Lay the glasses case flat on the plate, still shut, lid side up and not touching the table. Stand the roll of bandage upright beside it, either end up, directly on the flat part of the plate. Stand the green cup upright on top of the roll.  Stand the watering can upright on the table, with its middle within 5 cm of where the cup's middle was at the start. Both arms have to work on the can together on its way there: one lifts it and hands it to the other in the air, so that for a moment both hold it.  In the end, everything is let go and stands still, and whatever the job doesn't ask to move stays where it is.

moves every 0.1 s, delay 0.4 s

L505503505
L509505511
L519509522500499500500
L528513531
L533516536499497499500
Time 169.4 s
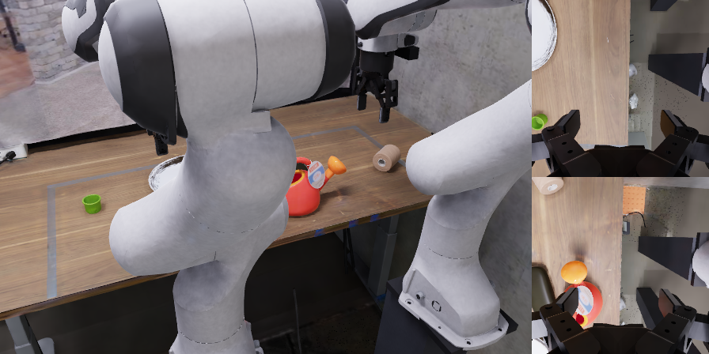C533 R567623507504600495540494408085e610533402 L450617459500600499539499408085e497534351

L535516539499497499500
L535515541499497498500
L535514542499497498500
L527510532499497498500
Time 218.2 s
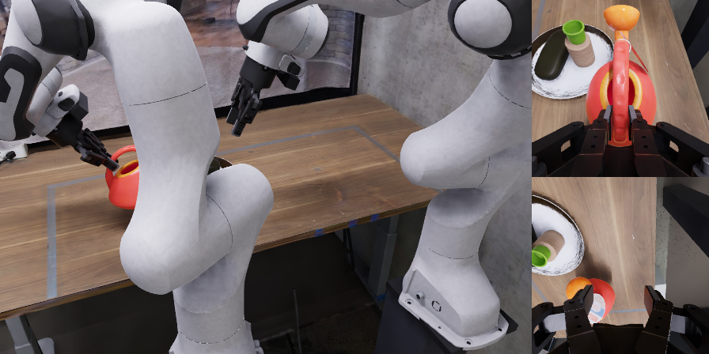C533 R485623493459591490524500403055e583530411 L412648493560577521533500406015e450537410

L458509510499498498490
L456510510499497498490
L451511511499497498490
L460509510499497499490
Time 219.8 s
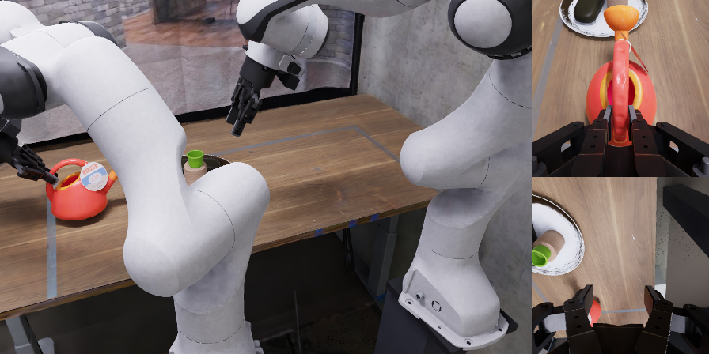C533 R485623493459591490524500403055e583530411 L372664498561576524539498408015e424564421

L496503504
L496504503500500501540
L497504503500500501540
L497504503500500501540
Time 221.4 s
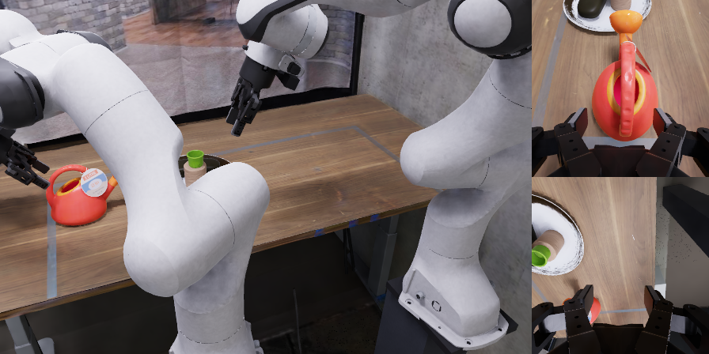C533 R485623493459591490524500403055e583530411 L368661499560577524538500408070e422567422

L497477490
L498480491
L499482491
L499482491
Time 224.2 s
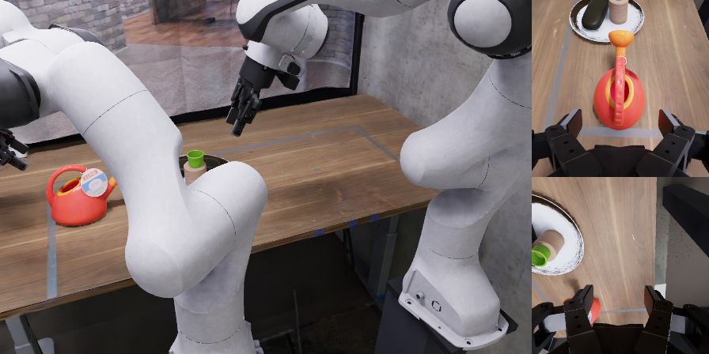C533 R485623493459591490524500403055e583530411 L362646494560576524539498408081e421566419

hold
hold
hold
hold
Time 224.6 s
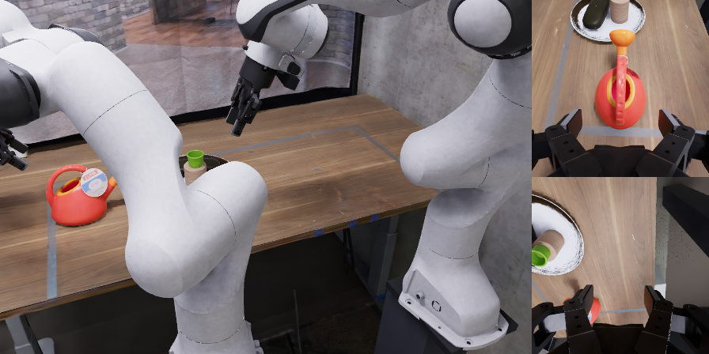C533 R485623493459591490524500403055e583530411 L362646495560576524539498408081e421566419

hold
hold
hold
hold
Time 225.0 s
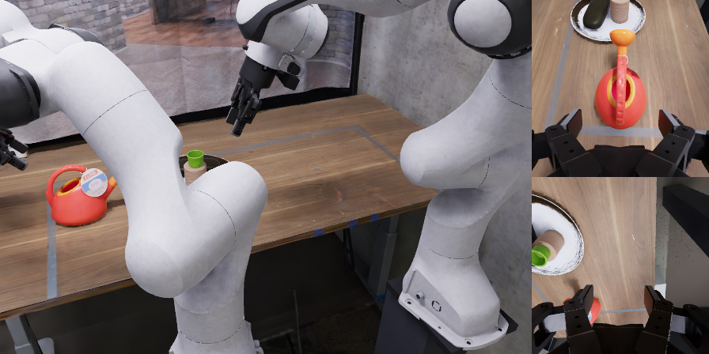C533 R485623493459591490524500403055e583530411 L362646495560576524539499408081e421566419

hold
hold
hold
hold
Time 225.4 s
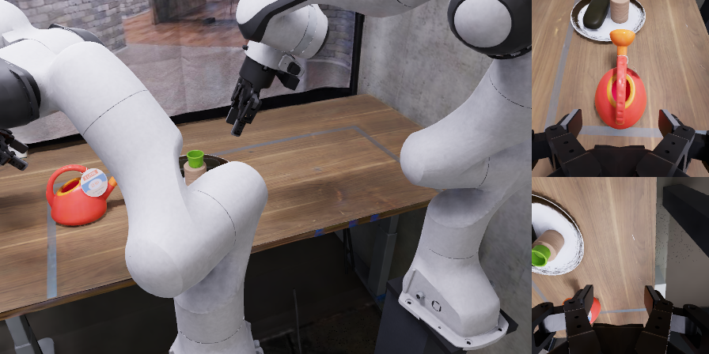C533 R485623493459591490524500403055e583530411 L362646495560576524539499408081e421566419

done
